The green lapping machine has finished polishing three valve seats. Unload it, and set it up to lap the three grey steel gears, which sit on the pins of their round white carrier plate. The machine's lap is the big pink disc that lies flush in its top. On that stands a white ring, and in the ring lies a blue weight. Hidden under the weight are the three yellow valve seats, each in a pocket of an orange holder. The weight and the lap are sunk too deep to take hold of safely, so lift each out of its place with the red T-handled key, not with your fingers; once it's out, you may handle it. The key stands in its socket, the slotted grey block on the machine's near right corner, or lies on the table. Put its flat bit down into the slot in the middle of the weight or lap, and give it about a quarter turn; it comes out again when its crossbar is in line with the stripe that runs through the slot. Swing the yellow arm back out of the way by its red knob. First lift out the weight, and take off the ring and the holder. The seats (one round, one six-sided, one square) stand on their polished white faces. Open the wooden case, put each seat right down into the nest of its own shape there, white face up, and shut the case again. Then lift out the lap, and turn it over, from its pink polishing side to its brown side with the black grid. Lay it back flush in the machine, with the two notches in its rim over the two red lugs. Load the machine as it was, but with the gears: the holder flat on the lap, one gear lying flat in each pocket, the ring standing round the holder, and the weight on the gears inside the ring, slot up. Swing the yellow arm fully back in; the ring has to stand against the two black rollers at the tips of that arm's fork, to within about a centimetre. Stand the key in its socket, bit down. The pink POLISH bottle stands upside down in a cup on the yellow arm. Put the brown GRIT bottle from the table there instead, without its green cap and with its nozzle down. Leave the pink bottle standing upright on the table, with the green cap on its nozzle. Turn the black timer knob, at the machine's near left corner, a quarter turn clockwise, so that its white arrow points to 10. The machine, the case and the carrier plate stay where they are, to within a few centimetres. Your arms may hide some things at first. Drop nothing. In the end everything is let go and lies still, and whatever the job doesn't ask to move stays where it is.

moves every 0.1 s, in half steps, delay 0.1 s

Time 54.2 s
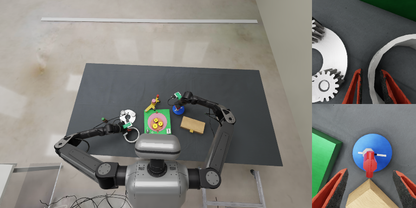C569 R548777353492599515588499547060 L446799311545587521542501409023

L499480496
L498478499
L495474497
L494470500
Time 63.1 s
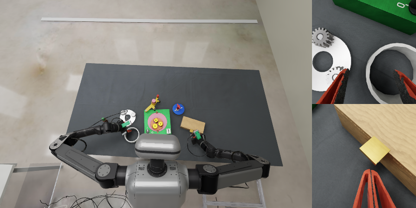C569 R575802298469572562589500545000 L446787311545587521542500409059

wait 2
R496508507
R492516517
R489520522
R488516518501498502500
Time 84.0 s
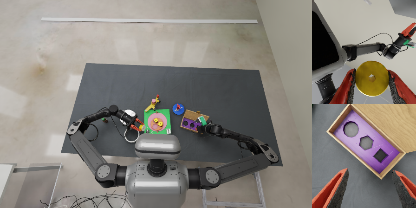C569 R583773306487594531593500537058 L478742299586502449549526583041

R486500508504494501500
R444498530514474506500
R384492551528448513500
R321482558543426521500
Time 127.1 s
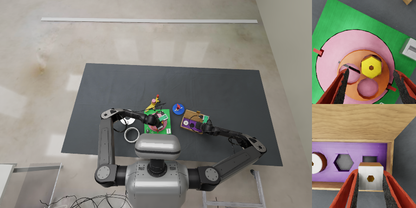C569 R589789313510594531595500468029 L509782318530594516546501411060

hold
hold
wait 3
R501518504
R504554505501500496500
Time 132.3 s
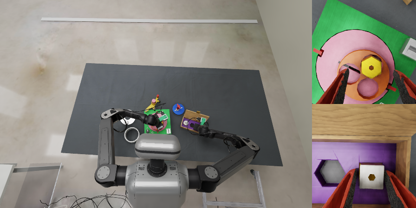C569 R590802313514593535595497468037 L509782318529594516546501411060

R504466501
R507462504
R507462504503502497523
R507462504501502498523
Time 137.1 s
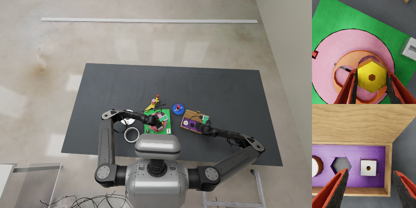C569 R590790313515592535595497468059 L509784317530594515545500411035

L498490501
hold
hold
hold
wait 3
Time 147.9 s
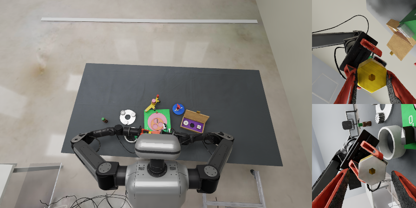C569 R492767293407529521526595482056 L491767295599501490507566575035

R495502504
R497502503
R496502501
R495504504
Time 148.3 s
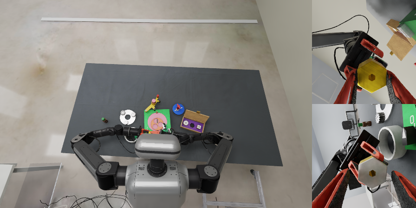C569 R491767293407529521526595482056 L491767295599501490507566575035

R497504503
R496502501
R496502501
R494502502
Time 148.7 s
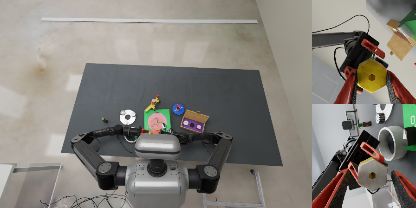C569 R490767293407529521526595483056 L491767295599501490507566575035

R497504503500500500494
R499502502500500500494
R501502502500500500488
R500500500500500500488
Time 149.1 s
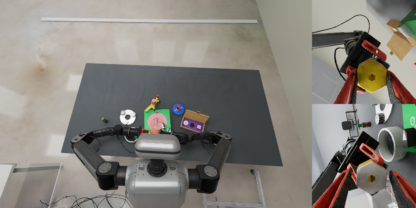C569 R490768294407530521526595482047 L491767295599501490507566575035

R502500499500500500488
R502500499500500500488
R502500499500500500488
R500500500502500499488
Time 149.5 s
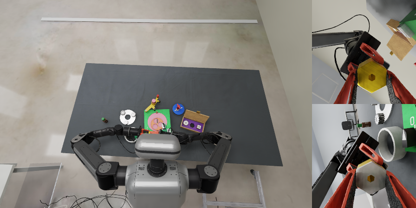C569 R490768294407530521526595482035 L491767295599501490507566574035

R500500500500500500494
R500500500500500500494
R500500500500500500494
R500500500500500500504
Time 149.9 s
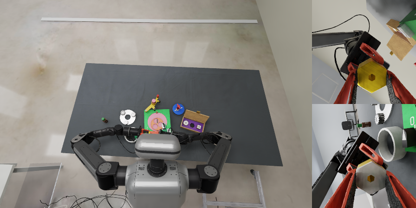C569 R490768294407530521526595482035 L491767295599501490507566574035

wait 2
L500500500500500500525
L500500500500500500525
L500500500500500500517
hold
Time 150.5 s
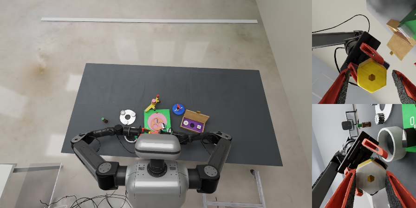C569 R490768294407530521526595482035 L491767295599501490507566574059

hold
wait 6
L469502502
L412498504501502498500
L390500508
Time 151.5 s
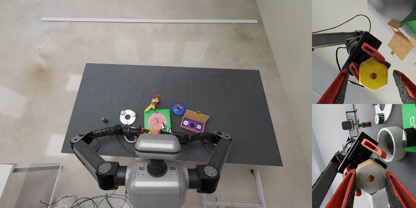C569 R490768294407530521526595482035 L486766294599499487510566574059

L427506512499496504500
L474502505
hold
hold
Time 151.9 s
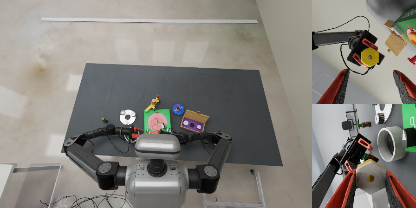C569 R490768294407530521526595482035 L476768295599501490507567574059

hold
R505502505501502498500
R517512516506504490500
R533524530511504480500
R552534546517506470500
R574540563523508462500
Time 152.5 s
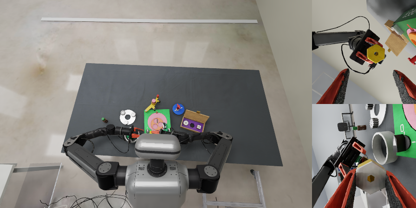C569 R494773297411539525537592488035 L476768295599501489507566574059

R595544571525508456500
R614546574523508448500
R631544575523508442500
R644536570523504440500
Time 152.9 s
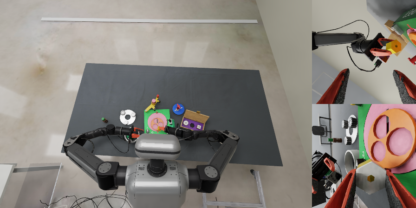C569 R514783309429562535566575501035 L476768295599501489507566574059

R652526561518500439500
R662518552514498438500
R662508544510496439500
R658498531505496445500
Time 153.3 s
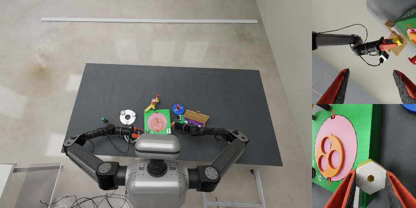C569 R542789317459582539591541511035 L476768295599501489507566574059

R649490519501494450500
R636486510498494455500
R619482504497496459500
R598482500495496468500
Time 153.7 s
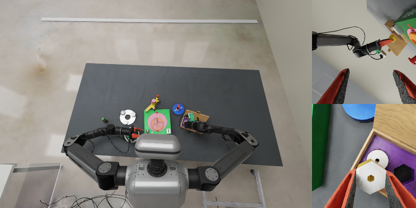C569 R564788318482592536598513517035 L476768295599501489507566574059

R572484497496496478500
R546488500497498488500
R523492502
R509494504
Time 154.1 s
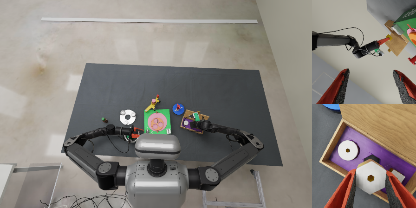C569 R576786317492594532598501520035 L476768295599501489507566574059

R505496503
R504498501
R504498501
R504498501
R504498501
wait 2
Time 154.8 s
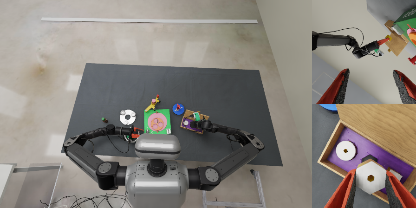C569 R577785317493594532598501519035 L476768295599501489507566574059

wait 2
R501526502502498499500
R499576502506494498500
R496598493504492499500
R492572477496494499500
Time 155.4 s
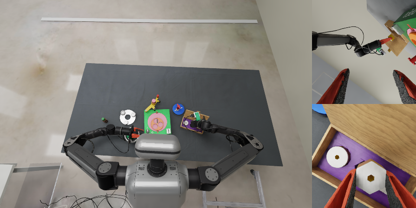C569 R579792320495593537598498520035 L476768295599501489507566574059

R488532480
R490508494
R491502498
R491502498
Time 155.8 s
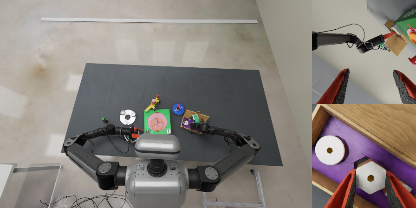C569 R578798317494594535598498522035 L476768295599501489507566574059

R491502498
R494502500
R496502499
hold
hold
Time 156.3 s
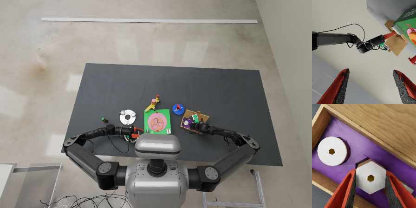C569 R578798318494593535597498522035 L476768295599501489507566574059

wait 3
R500502500
R499504498
R497506497
R497506497
R497506497
R499504498
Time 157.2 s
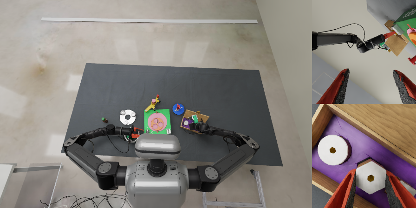C569 R577799317494593535597498523035 L476768295599501489507566574059

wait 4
R500502500
R500504500
R500506500
R501506502
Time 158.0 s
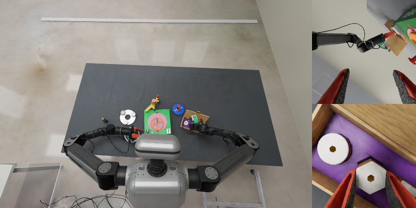C569 R577800317494594535597498523035 L476768295599501489507566574059

R499506502
R499506502
R498504501
hold
